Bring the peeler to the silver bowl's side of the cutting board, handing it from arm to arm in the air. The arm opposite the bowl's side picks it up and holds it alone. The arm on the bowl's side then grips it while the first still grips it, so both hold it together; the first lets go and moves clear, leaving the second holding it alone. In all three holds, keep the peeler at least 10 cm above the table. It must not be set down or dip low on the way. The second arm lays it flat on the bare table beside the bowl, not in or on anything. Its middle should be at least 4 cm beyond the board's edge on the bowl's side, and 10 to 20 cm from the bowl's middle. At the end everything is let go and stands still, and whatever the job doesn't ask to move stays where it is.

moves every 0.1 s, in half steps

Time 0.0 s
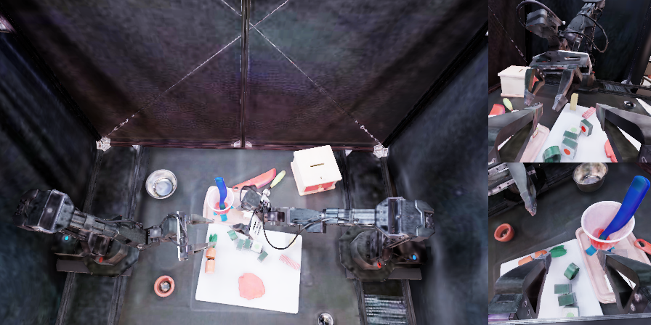C566 R500772319421559516533520592064 L488759305599502514486509599063

R513502515510498493500 L504500500486500507500
R528504533517496487500 L510500497473502511500
R545504550531492476500 L516494499451500519500
R553500561537490472500 L522488501439498523500
R555502561538486468500 L522484501433494527500
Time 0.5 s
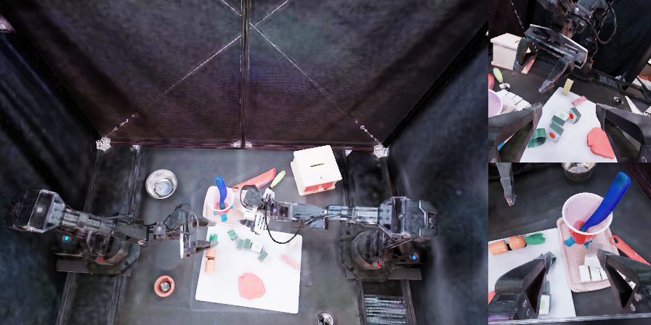C566 R508775328430568523528497596064 L490762304597521511482537591063

R553502557538482466500 L522482501434492531500
R549504556536480466500 L520480501436488531500
R545502554534480466500 L518480499438484533500
R541500552532478466500 L518478499438480535500
R539500552530476464500 L518476499438478535500
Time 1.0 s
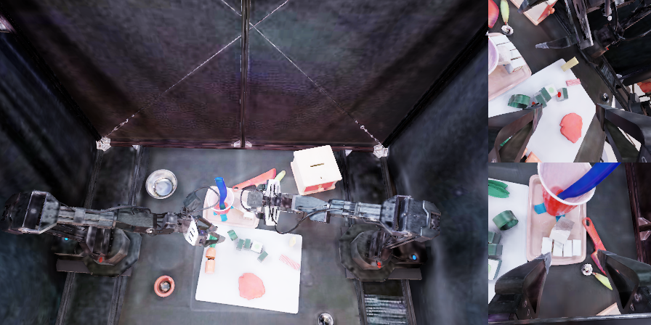C566 R520780339448579531504465594064 L493762304586551504457568559063

R537502550528474463500 L518482501444476537500
R535508550526474463500 L518482501446474539500
R535514550522474461468 L518482501448470541500
R535516548520472459468 L518480501450468541500
R534520546518472459481 L518480501454466542500
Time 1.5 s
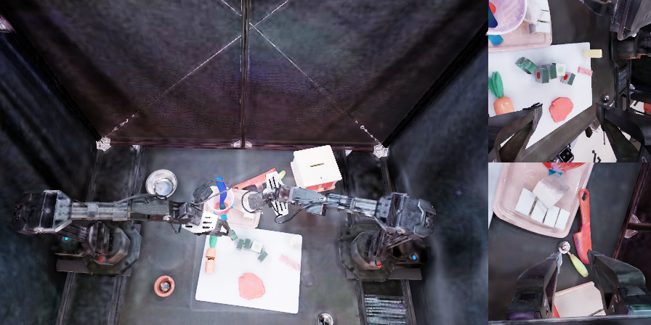C566 R530784349467587536468454583034 L495762303564576495425564515063

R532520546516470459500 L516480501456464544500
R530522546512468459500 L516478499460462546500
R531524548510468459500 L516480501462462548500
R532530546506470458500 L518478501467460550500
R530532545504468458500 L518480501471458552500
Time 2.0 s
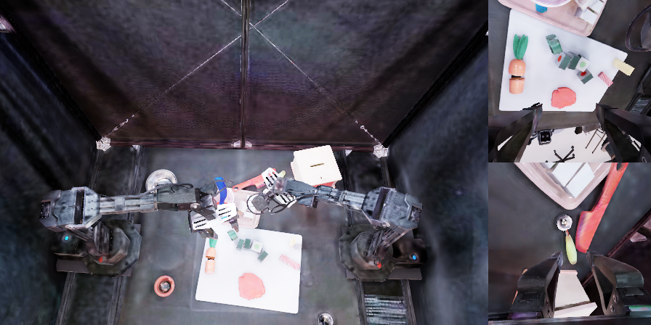C566 R538792358488592536433465566033 L497762303534593485408529472063

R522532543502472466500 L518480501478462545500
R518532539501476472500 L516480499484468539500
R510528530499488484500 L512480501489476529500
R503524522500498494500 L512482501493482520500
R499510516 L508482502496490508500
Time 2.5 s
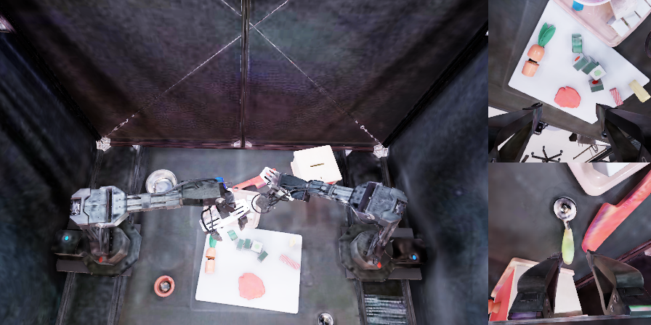C566 R542799364499594534421478557033 L500762303511597479412500453063

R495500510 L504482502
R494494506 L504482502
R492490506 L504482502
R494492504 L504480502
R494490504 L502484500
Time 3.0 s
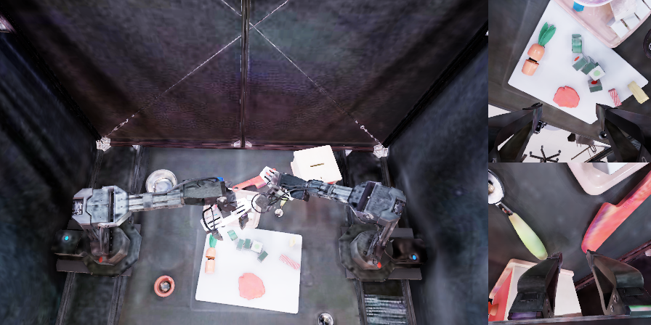C566 R542800365499594535421478557033 L500761303511597479413500451063

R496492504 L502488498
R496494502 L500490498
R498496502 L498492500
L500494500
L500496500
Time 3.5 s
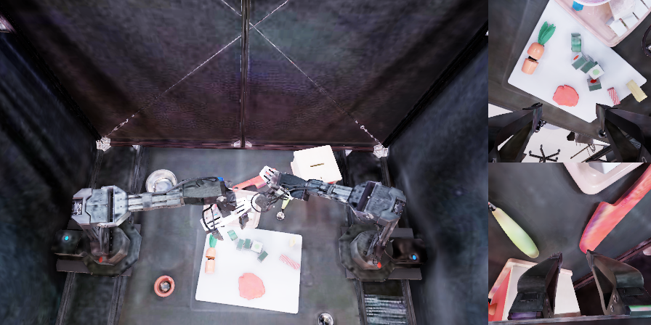C566 R541799365498594535421477557033 L500760303512597479413500451063

hold
hold
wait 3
R512492465496490494516
R525484433491480486516
R537488404487468477509
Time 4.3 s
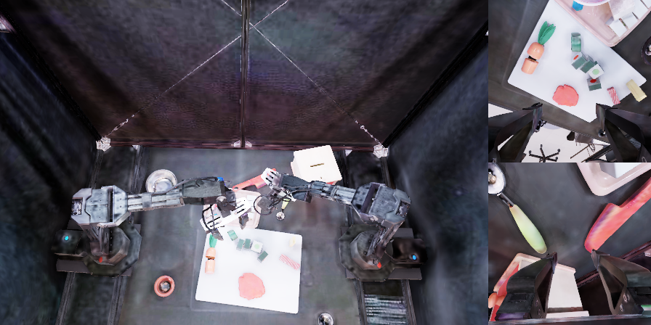C566 R544797360500595533417482553048 L500760303512597479413500451063

R538502390484460471500
R535520410487464475500
R533534434489470479500
R522532463491482486500
R515526479496492492500
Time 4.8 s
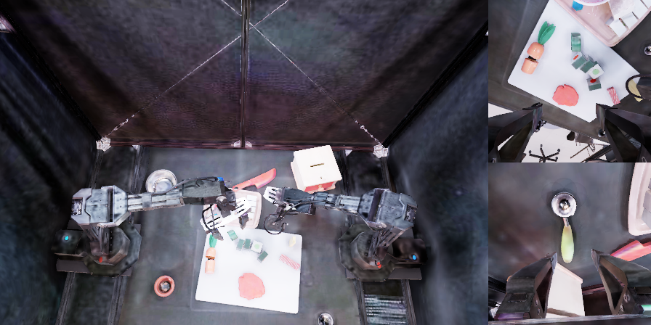C566 R549799347507596526407497536048 L500760303512597479413500451063

R512534491498496494500
R512544495498496494500
R512550497498496494500
R514550501
R514538499
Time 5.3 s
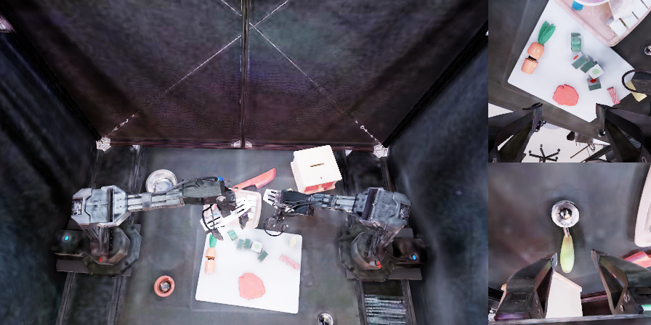C566 R548805348506596526406497534048 L500760303512597479413500451063

R514526497
R516518495
R516516493
R514514493
R512512495
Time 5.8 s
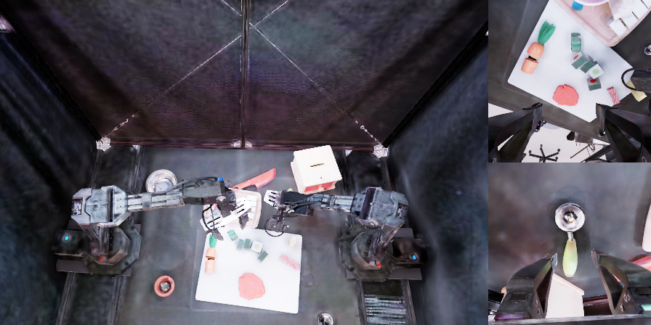C566 R550807347508596526406499534048 L500760303512597479413500451063

R506506498498500498460
R504504500498500500460
R502500500500500500466
R500500500500500500482
R502500498500500498482
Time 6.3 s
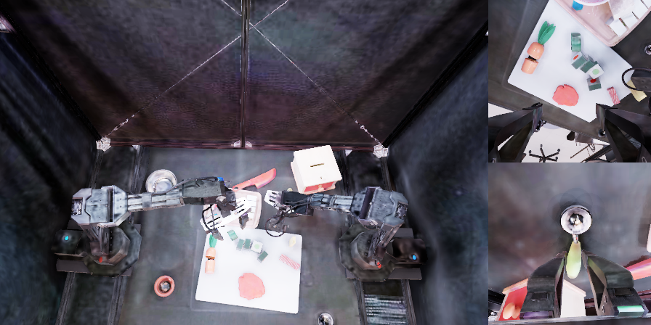C566 R550808347508596525406499534019 L500760303512597479413500451063

R498500498500500500482
R498472496502500500490
R496444492504498500490
R480404465506486502490
R463374438506472504490
R445376405504452504490
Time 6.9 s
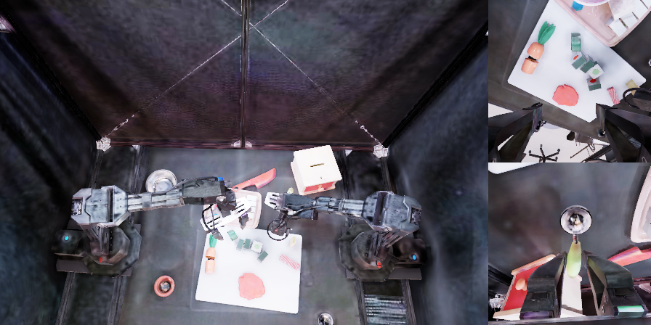C566 R549794341509596528403502525019 L500760303512597479413500451063

R436388387500440506490
R428408376498434506490
R421420370496432504490
R411432368496434504490
R407438369496436504490
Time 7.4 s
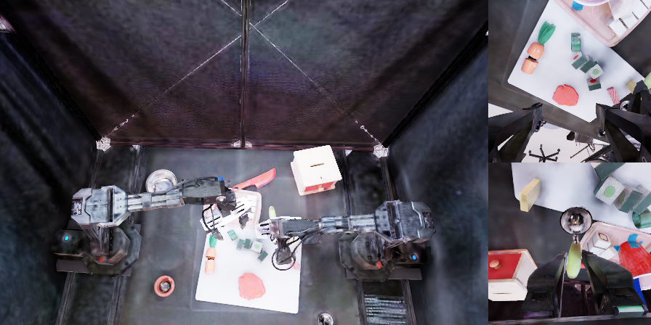C566 R534778315494596527403501476019 L500760303512597479413500451063

R396448377496444502490
R388454382496450502490
R391460407498466502490
R398462429498480504490
R420470458498492504490
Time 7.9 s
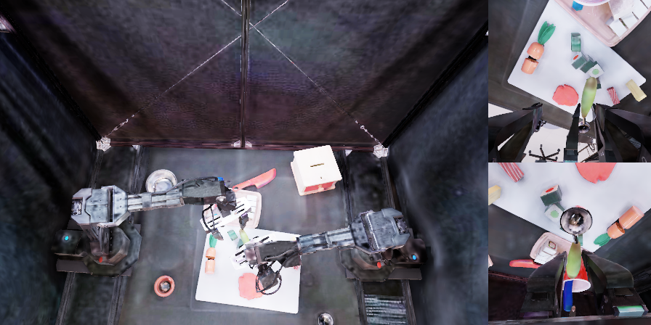C566 R512771296488597523413501450019 L500760303512597479413500451063

R437474473
R461478484
R479480487
R489484491
R491484490
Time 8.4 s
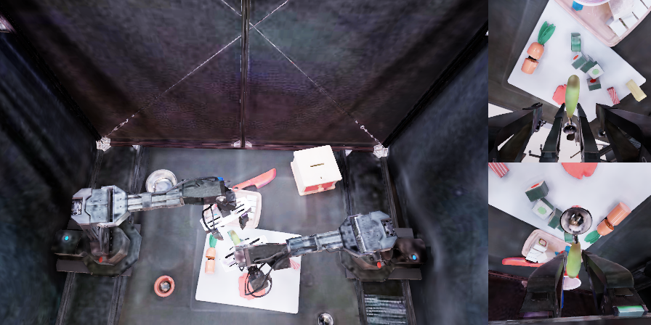C566 R507770295488597523413501450019 L500760303512597479413500451063

R491484490
R494486492
R495490490
R498492492
R498494494
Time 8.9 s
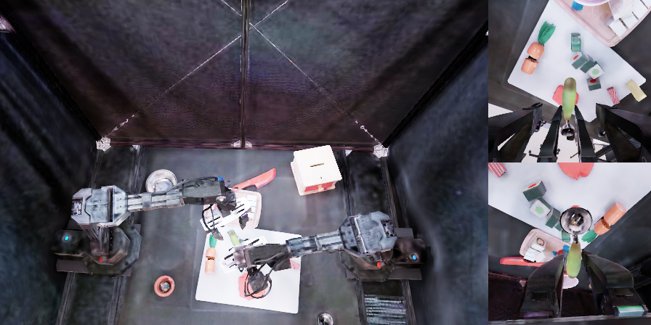C566 R506769294487597522414500449019 L500760303512597479413500451063

R500494498
hold
hold
L506524498498500500490
L510548497498500498490
L510570491496500500494
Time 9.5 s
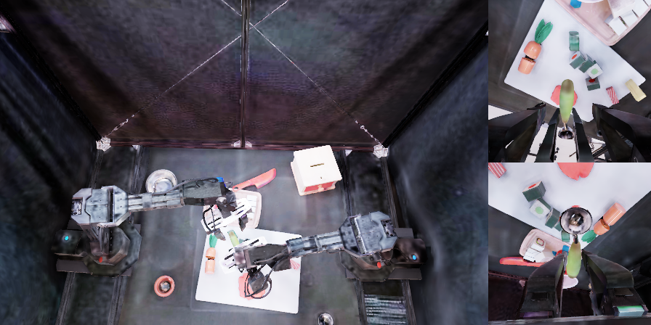C566 R506769293487597522414500449019 L502763303514597479413502451054

R500496502 L509584489
L504564492
L500540492
L496522494
L496520494
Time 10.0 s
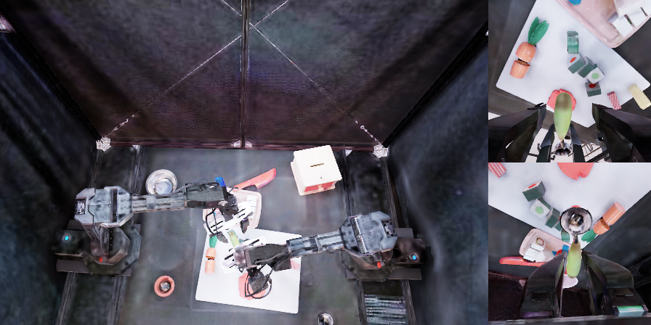C566 R506768293486597522414500449019 L503770303515596478414502450054

L496518494
L496518494
L498514496500502502460
L498508496500502502460
L500504496500502500460
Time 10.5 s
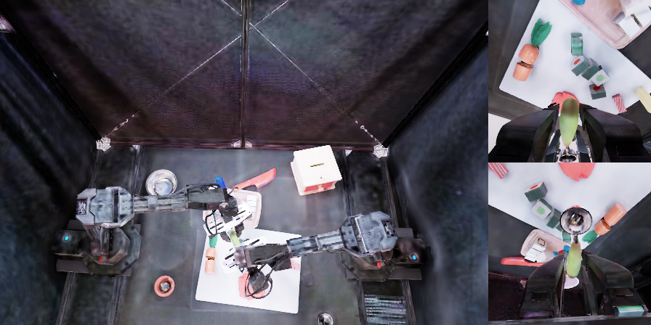C566 R506768294487597522414500450019 L502772302512597478413500451022

L504500500500500500477
R496500500 L504500502500500498479
R496500500 L504500502500500498479
R496498500 L504500502500498500479
R496498500
R496500500 L504500502
L504500502
R496498500 L504500502
R496498500
R496498500 L504500502
R496498500 L504500502
R496498500 L504500502
R496498500
hold
R496498500 L504500502
R496500500 L504498502
R496500500 L504500502
R496500500502500502520 L504498502
R496498500502500502520 L504498502
R496498500502500502516 L504498500
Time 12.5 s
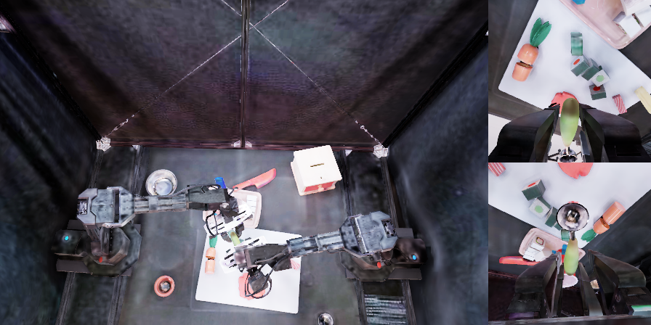C566 R505768294486596523414499449037 L502773302512597477413500451022

L502496502
R502500496 L500496502
hold
L500496498
R510474491500500500526
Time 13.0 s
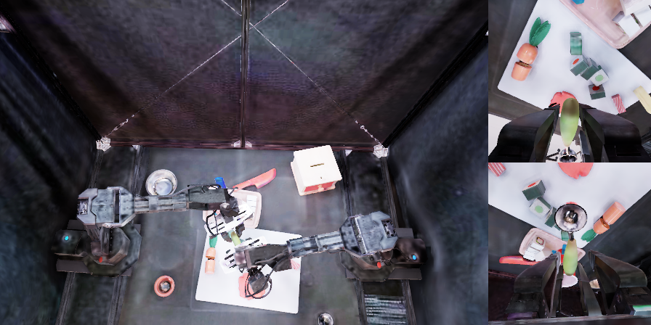C566 R506768294486596523414500449043 L502773302512597478413500451022

R517444485498500500526
R557422477500500500515
R593412473
R627438475
R647476484
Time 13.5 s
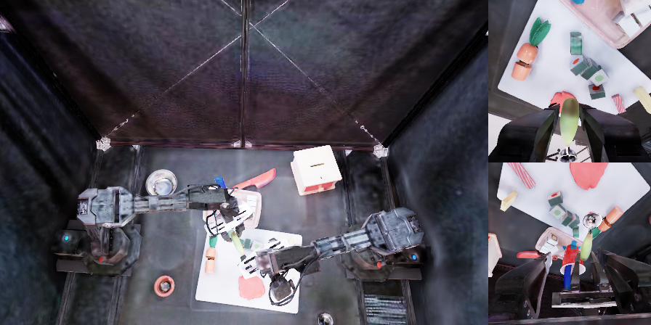C566 R522752289485596522414498449063 L502772302512597477413500451022

R634506493 L472500509500496500490
R612522496 L445500517500492500490
R566524501 L400500533498484498490
R530520502 L366500547498476498490
R508518504 L348506552496470496490
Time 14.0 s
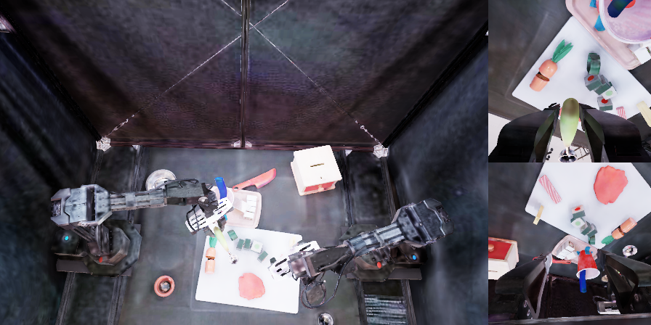C566 R539752288484596522414497449063 L485772307515596478419500442022

R504516504 L344514550496468496490
R504516502 L344528548494462498490
R500512502 L346540546494458498490
R500510502 L352558544494450498490
R500508502 L356574541494442498490
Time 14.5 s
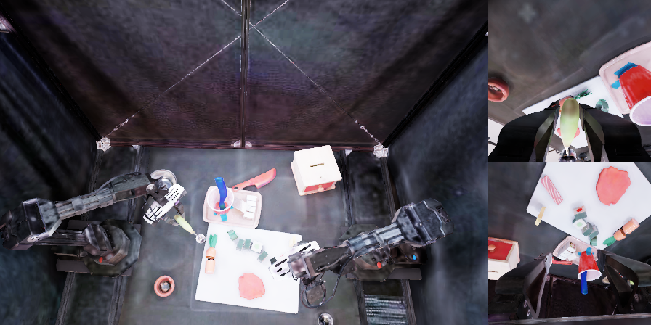C566 R540754288485596523414499449063 L452777318526595482441501419022

R500506502 L376602534494440500490
L391624530496442504490
L425630518498458508490
L448626509501470512490
L470604498501486514490
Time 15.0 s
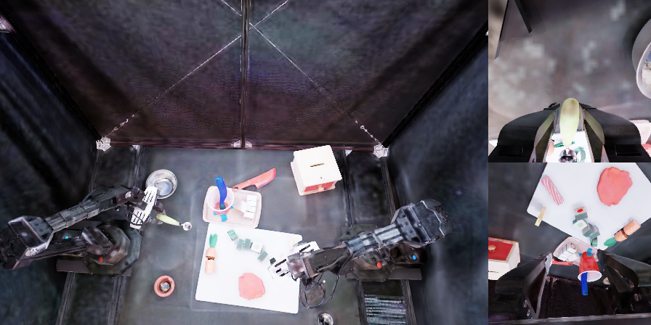C566 R540754288486596523414500449063 L435799325529595494472502404022

L480586493501494514490
L486562491499500510490
L485546489498502508490
L487530487496502508490
L487522487496502506490
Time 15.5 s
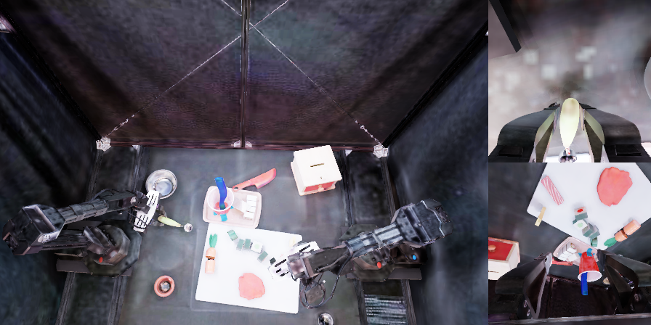C566 R540754288486596523414500449063 L434807325526597496473503404021

L487518487494500506490
L487514489496500504490
L487514487496500504490
L487514487494500504490
L489512491496500504490
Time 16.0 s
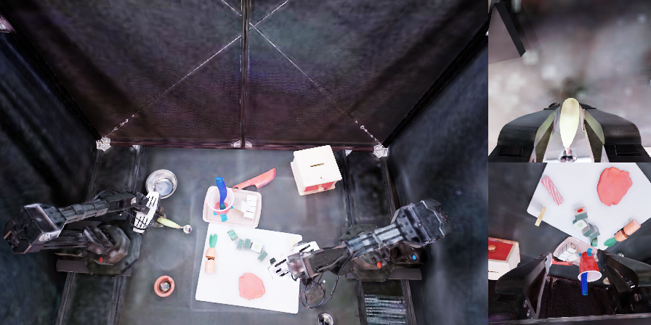C566 R540754288486596523414500449063 L433809324524597495473502404021

L494506494
L498502496
L498502498
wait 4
L500500500500500500515
L502498502500500500515
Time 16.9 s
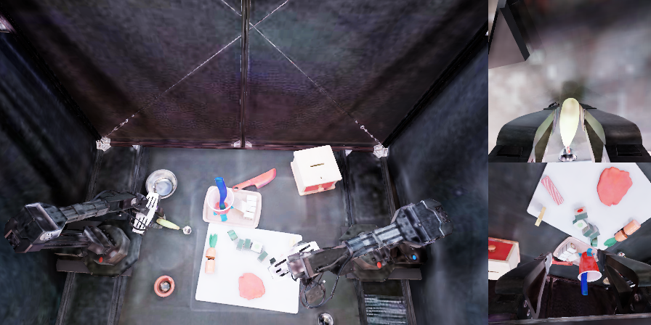C566 R540754288486596523414500449063 L432810324523597494473501404028

L500500500500500500513
hold
hold
hold
hold
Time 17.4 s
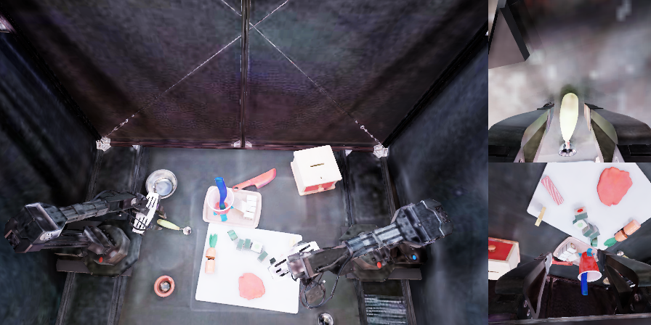C566 R540754288486596523414500449063 L432810324523597494473501404035

L500480500500500500508
L498464498498502500508
L502426502500500500525
L504398504502500500521
L504396506502502498512
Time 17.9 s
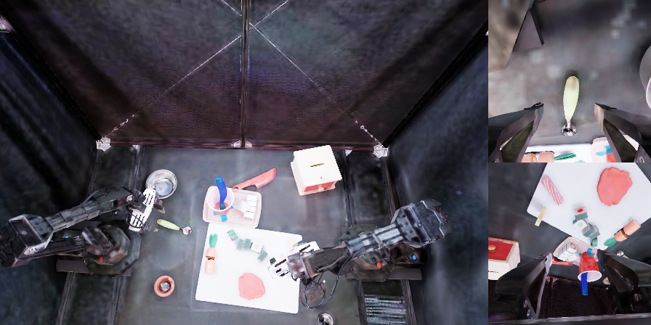C566 R540754288486596523414500449063 L432798323523597493474499403062

L502412504
L502446506
L502472506
L504486508
L504490508
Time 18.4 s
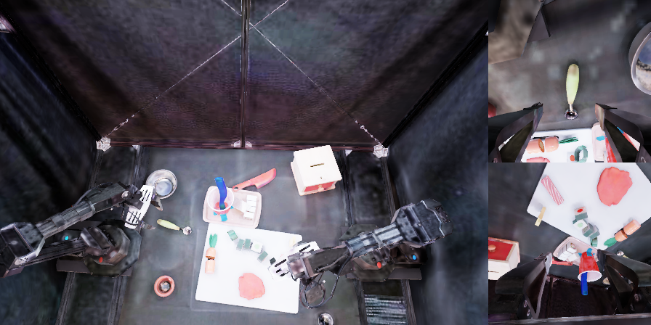C566 R540754288486596523414500449063 L432790323523597493472499404062

L504492508
L504492508
L502494506
L502496504
hold
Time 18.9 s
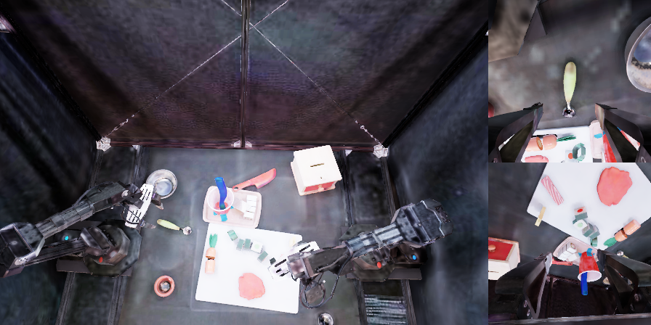C566 R540754288486596523414500449063 L433789324523597494473500404062

hold
hold
hold
hold
hold
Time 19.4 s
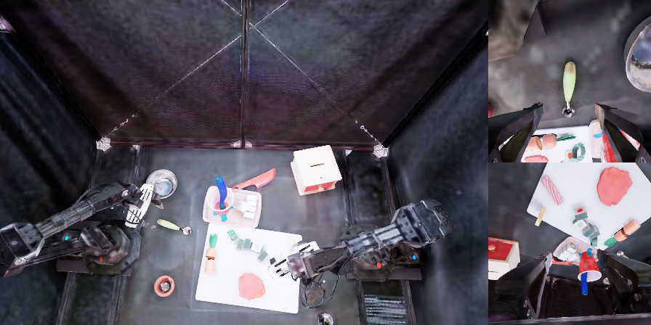C566 R540754288486596523414500449063 L433789324523597494473500404062

hold
hold
hold
hold
hold
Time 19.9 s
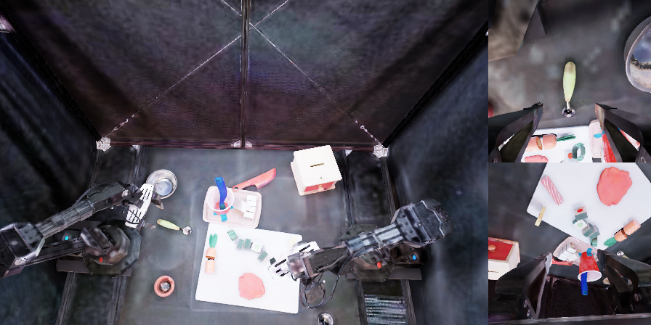C566 R540754288486596523414500449063 L433789324523597494473500404062

hold
hold
hold
hold
hold
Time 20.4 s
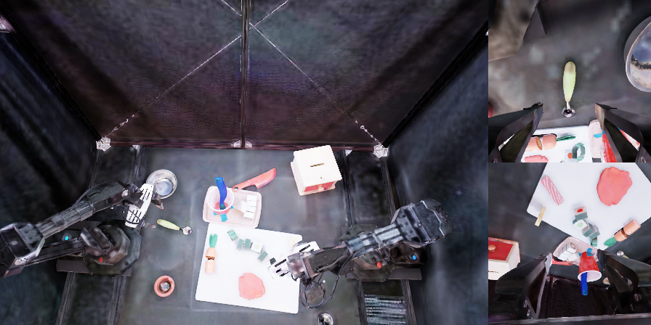C566 R540754288486596523414500449063 L433789324523597494473500404062

done
